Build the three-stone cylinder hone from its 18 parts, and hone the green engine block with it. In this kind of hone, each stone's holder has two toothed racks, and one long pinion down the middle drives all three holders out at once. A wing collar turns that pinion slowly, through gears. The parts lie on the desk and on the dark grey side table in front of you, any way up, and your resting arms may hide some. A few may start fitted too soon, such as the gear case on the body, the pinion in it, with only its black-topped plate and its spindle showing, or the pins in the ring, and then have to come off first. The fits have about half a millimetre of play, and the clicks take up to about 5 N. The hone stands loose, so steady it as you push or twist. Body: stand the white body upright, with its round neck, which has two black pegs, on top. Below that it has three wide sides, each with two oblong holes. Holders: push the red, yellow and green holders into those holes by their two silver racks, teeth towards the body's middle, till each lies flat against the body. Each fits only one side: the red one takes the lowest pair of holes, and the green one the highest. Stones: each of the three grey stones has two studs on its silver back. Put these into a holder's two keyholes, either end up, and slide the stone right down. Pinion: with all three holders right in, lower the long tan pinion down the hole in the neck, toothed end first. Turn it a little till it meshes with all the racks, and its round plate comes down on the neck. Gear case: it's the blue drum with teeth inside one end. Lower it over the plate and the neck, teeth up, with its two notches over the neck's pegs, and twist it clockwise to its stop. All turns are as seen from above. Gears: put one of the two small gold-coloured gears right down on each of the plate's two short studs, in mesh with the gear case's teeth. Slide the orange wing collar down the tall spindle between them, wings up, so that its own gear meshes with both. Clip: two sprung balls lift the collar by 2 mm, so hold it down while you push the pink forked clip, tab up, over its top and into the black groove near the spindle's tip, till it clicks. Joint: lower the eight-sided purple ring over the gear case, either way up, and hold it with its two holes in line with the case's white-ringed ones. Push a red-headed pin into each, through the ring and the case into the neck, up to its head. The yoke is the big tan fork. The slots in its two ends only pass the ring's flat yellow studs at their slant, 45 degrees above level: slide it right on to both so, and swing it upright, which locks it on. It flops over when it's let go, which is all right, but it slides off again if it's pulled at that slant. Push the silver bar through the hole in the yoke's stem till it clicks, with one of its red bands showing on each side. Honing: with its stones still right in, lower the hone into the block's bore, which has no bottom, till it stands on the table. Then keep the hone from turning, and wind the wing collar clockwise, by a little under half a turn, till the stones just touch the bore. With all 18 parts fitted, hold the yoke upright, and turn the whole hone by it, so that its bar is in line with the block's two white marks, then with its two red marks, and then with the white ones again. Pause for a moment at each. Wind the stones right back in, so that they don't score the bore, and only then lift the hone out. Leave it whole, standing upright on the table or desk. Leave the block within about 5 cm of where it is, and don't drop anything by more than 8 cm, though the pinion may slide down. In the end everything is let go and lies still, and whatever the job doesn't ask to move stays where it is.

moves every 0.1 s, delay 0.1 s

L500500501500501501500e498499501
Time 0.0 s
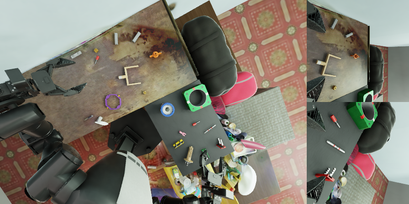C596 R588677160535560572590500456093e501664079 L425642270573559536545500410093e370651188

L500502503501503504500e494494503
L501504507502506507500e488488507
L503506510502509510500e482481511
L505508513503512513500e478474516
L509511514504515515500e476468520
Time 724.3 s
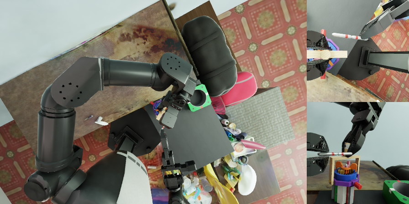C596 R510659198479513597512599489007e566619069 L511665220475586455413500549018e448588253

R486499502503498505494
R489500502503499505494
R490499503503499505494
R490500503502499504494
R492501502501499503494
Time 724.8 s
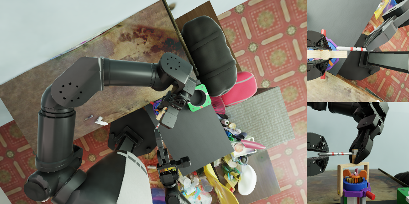C596 R503656200476504597503600497007e565625073 L511665220475586455413500549018e448588253

R493501502501499503494
R494501502501499502494
R498501503
R501502504
R502502504
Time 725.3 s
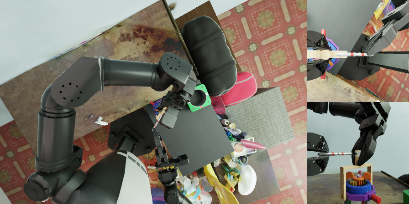C596 R501655202475501597499600499007e565628074 L511665220475586455413500549018e448588253

R501501503
hold
R499502500e497503497
R499502500e497503497
R500504499
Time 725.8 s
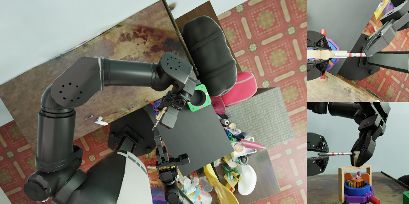C596 R501655203475500597500600499007e565628075 L511665220475586455413500549018e448588253

R500502500
hold
hold
hold
hold
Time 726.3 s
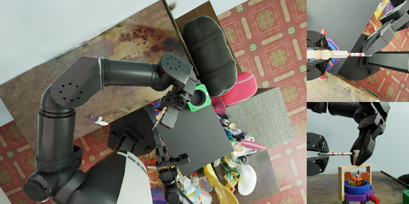C596 R501655203475501597499600499007e565628074 L511665220475586455413500549018e448588253

hold
R501500502
R502500505
R504500506
R504499506
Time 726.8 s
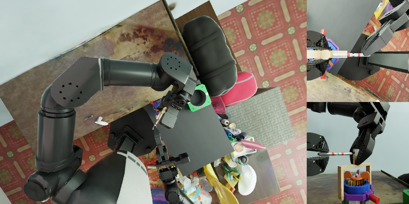C596 R502656204475501597499600499008e565629075 L511665220475586455413500549018e448588253

R503498504
R502498504
R503499505
R503500504
R503500504
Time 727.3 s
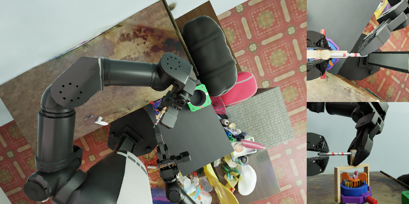C596 R503655206475501597499600499007e565629076 L511665220475586455413500549018e448588253

R503500505
R502500503
hold
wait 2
R503501504
R505501507
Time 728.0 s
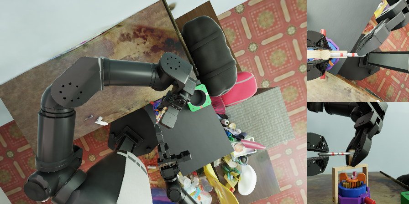C596 R504655207475501597499600499007e565629077 L511665220475586455413500549018e448588253

R507501511
R508501512
R508501512
R507502511
R506502509500500500494
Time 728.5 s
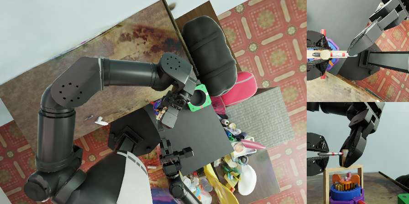C596 R507655212475501597499600499007e566630080 L511665220475586455413500549018e448588253

R505502507
R504502506
R504502505
R503502504
R503502504
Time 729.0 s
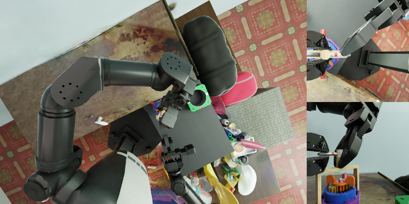C596 R508655215474500597499600500007e567630082 L511665220475586455413500549018e448588253

R503502505
R503502504
R503502503
R503502502 L499500498
R503502502 L499500498
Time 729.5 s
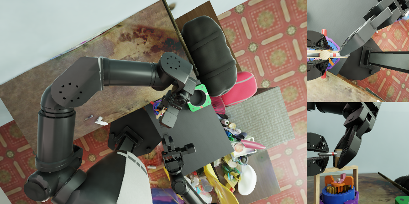C596 R509655216474500597499600500007e567631083 L511665221475586456413500549018e448588253

R503502501 L500500498
R503502501 L500500498
R503502501 L499500498
R503502501 L499500498
R502502501 L500500498
R502502501 L500500498
R502502501 L499500498
R502502501 L499500497
R502502501 L499500497
R502502501 L499500497
R502501502 L499500497
R502500502499500500494 L500500497
R503500504 L500500497
R504500505498499500494 L499500497
R503500503 L499500497
L499500497
L499500497
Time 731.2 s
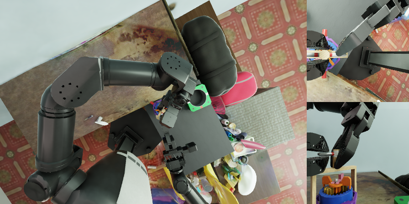C596 R510655218473502596498600497008e568630083 L512665221475586456413500549018e448588253

L499500498
L499500498
L499500498
L499500498
L499500498
L499500498
L499500498
L500500498
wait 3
R499500499
R499500497
R498500496499500501494
R497500495
R497501496
R497501497
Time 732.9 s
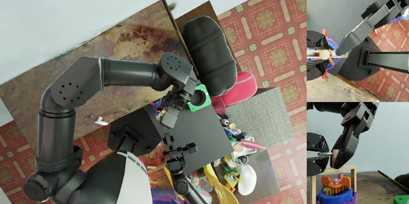C596 R510655217473503596498600497008e568629083 L512665220475586455413500549018e448588253

R498501498
R498501498
R498501498
R498501499
R498501499
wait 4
R500500500
R501500500
R501500500500500500514
R501500500500500500511
R501500500500500500508
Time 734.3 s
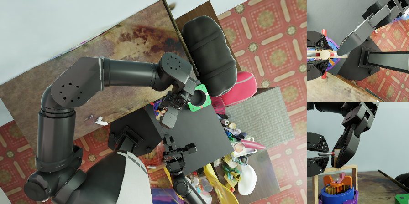C596 R509656216473503596498600496012e568629082 L512665220475586455413500549018e448588253

R502498501
R502498501
R502497502
R502497501
R502498497
R503498492
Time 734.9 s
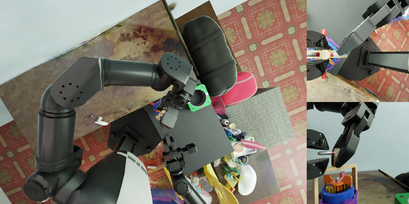C596 R510656216473503596498600496016e568628082 L512665220475586455413500549018e448588253

R503498488 L500498501
R502499486 L500495500e501491498
R501501489 L500495500e502489498
R502501489498499499500 L500493502
R503501487497499499500 L500490503
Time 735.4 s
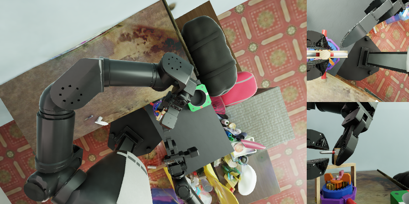C596 R512656211473503596498600496016e568624077 L511664219475585455413500549018e448586252

R506501487497499499500 L501488502
R505501489497499499500 L502488503
R506500490497499498500 L502487504
R506500489496498498500 L502486504501498499490
R508501489495498497500 L503486503e497485498
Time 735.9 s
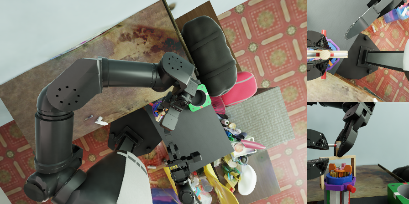C596 R515657205471510595501599490016e568617071 L511661219474585455413499549018e448583252

R509500489495498497500 L503486503500498498490e498484498
R508500489496498498500 L502487504
R506499494 L502490504
R506500494497499498500 L502491503501497499490
R507501491495498497500 L502490503502496500490
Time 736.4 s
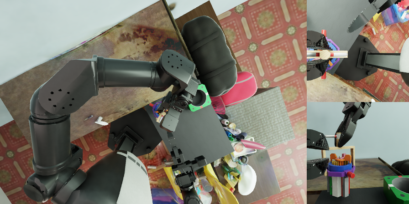C596 R519659199469519593505598482016e568608066 L511657219476585454412500547018e447579252

R509501490495498497500 L502488503501496499490
R509501490495498497500 L502488503501496499490
R509501490495498497500 L502489504501496499490
R509501490496499497500 L502489503501496499490
R510502490495499497500 L503489503501495499490
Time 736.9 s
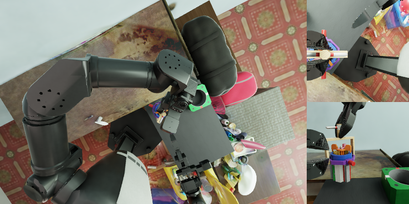C596 R523660194467529590510596473016e566601062 L511654219478586453409499541018e445576252

R509502490495498497500 L504490503501494499490
R510501491495498497500 L505490504501494498490e495487498
R511503490495498497500 L505489504501494499490e495487498
R511502490495498497500 L504489505502495499490
R511502490495499497500 L504490503502495499490
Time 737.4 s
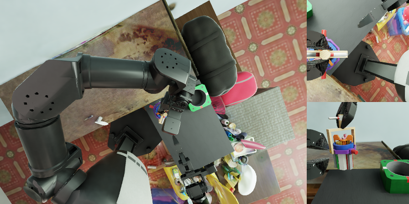C596 R527662188464539585515592464016e563595058 L513651219483586452405499532018e442572251

R511502490495499496500 L506490504501494499490
R511503490495498497500 L508489504501494499490
R511502490495498497500 L508490505501494499490
R512503490495499496500 L508489505501494499490
R511502490495498497500 L508489505500494499490
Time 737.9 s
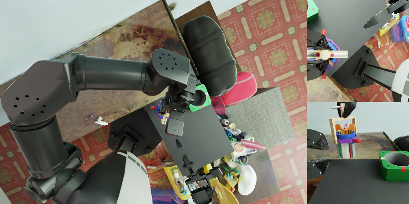C596 R531664182464549579521587455016e561590056 L515649220488587452403499523018e441570251

R510502490495498497500 L509489504500494498490
R512502491495499497500 L510490505501494498490
R510502490495498497500 L511490505501494499490
R511503490495498497500 L511490505501494499490
R511503490495499497500 L512490505501494499490
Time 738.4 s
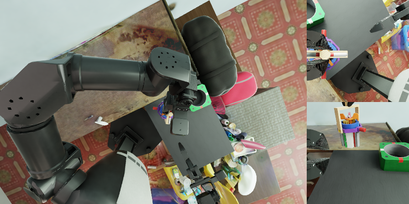C596 R535666176463558572527581448016e560588054 L519647221493587451401499513018e441568250

R511503490495499497500 L512490506501494499490
R510502490495498497500 L512490505500495499490
R510501492496498497500 L514490506500493499490
R509501493496499497500 L517491506501492499490
R508502493496499498500 L518490506501492498490
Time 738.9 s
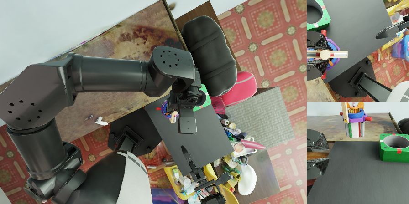C596 R540668171464566566532575442016e559586054 L524645222498587451400498501018e442567249

R507502493497499498500 L517489506501492498490
R506501496 L511490505501495499490
R502499499 L512491504500495499490
L515492505500493499490
L518493506501491498490
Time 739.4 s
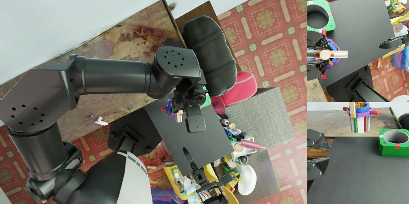C596 R542668168465569563534572439017e558585053 L530644224504587451401498489018e444566248

L517493505501492498490
L516491505500492499490
L517491506500492499490
L518492506501492498490
L518492505501492498490
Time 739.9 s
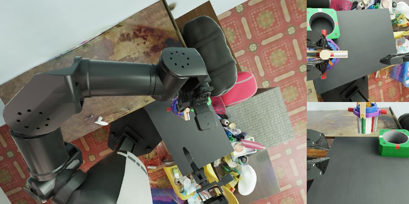C596 R542668169465569563534572439017e558585053 L537644226511587453403499475018e447565247

L517492505500492499490
L518491506500491499490
L518492506500491498490e507494494
L517492505501492498490
L515493508501492499490
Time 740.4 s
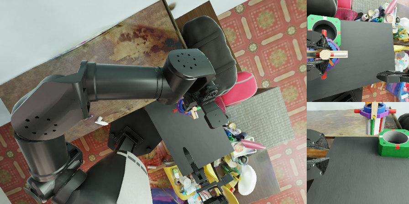C596 R542668169465570563534572439017e558585053 L545644228519587454408499460018e450564245

L516492508501492499490
L517493507501491499490
L518492505500492499490
L518491505500492498490
L518492506500491498490
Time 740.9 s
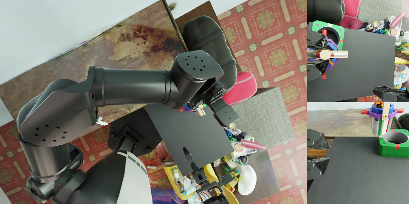C596 R542668169465570563534572439017e558585053 L552644230525588459415499447018e454564243

L517492505500492499490
L517492504500492499490
L512491503500495498490
L511491503500496498490e502504501
L513491505500494498490e503505500
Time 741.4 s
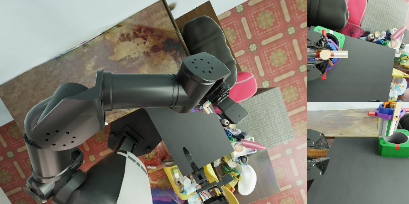C596 R542668169465570563534572439017e558585053 L558645232529588462423499437018e458564241

L515490504500493498490
L513490503500494498490
L512491502500495498490
L510491504500496499490
L510491504500495499490
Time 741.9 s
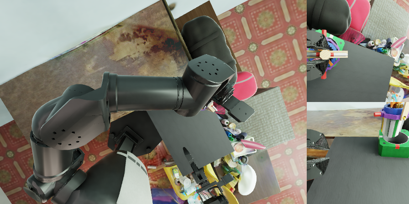C596 R542668169465569563534572439017e558585053 L563645234534588466430499429018e460566240

L509491503500494498490e501503501
L509491502500494498490e500504502
L509490501499494498490
L509490502500495498490
L508491503500496498490
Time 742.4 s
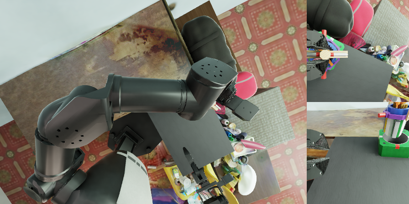C596 R542668169465569563534572439017e558585053 L565645234537588469437499422018e462568240

L507491502500491499490
L507491503500487499490
L506489501500491498490
L505489500500490498490
L504489502500485498490
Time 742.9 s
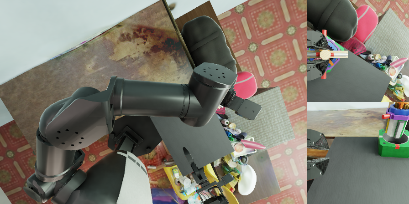C596 R542668169465569563534572439017e558585053 L567645235541588476451499413018e463568239

L504489502500484498490e497503504
L504489502500485498490e498505504
L504490500499484498490
L505489501499484498490
L504490503499484498490
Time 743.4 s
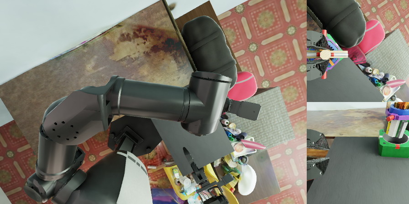C596 R542668169465569563534572439017e558585053 L567645236546588490478500402018e462569240

L504490503500484497490
L504491503500484498490
L504491503499484498490
L505491503499483498490
L503492503500483498490
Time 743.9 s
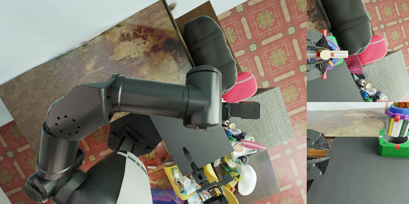C596 R542668169465569563534572439017e558585053 L567644236547588504508500400018e463572241

L502493504500484498490
L502494504500484498490
L502494504500484499490
L501494503500484499490
L503494503501484498490
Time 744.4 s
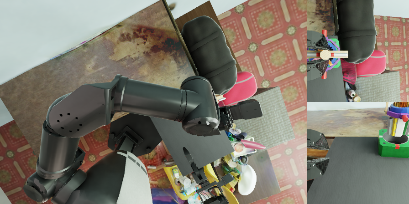C596 R542668169465569563534572439017e558585053 L567644237544588518538500407018e462573242

L503494502500484498490
L502495502500485499490
L502496501500486499490
L503496501500492499490
L503496501
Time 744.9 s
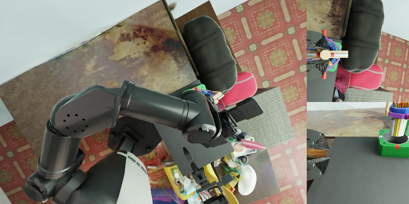C596 R542668169465569563534572439017e558585053 L567644237537588529561501421018e464574241

L503495503501499498490e499510504
L503495504501498498490e499511504
L504495501499498498490
L505493502
L504493502
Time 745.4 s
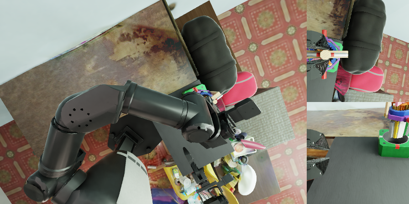C596 R542668169465569563534572439017e558585053 L567646237536588531562501422018e464578242

L504492502
L504492502
L504492503
L504491503
L504493503
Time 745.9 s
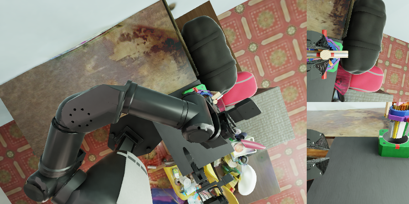C596 R542668169465569563534572439017e558585053 L567646237536588531563501422018e464578242

L502495502
L501498501
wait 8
L499501499
L497503497
L497506498
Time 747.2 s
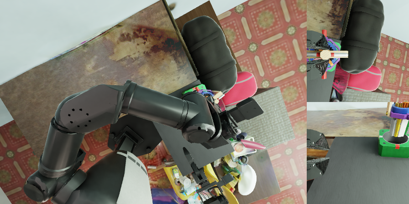C596 R542668169465569563534572439017e558585053 L568644238538587531563500422018e464578242

L498510499
L499512500
L498514499
L498516500
L498518500
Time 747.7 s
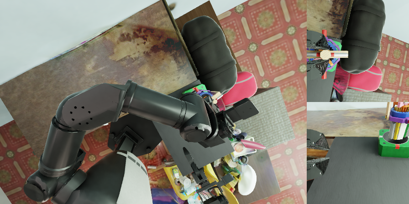C596 R542668169465569563534572439017e558585053 L568648237538587531563500422018e464579242

L498514500
L498513500
L499513500
L498515499
L498512499e500510502
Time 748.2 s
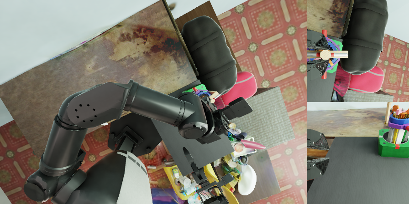C596 R542668169465569563534572439017e558585053 L568653238538587531563500422018e464582243

L498511499e500510502
L499510499
L499509499
L499509499
L499509499
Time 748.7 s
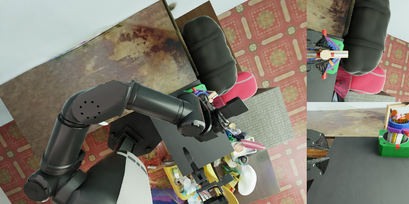C596 R542668169465569563534572439017e558585053 L567657238538587531563500422018e464585243

L498509499
L499508499
L499508499
L499507499
L499507499
